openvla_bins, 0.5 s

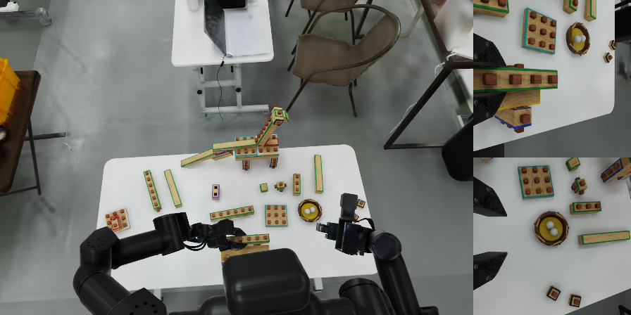R 331 257 1245, 0 11 99, 98 18 -2, 47. L 24 321 1335, 71 27 65, 7 89 -45, 31. Camera 1464, -1 -45 -89

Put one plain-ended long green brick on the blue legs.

128 128 128 128 128 128 117 128 131 135 128 128 129 0
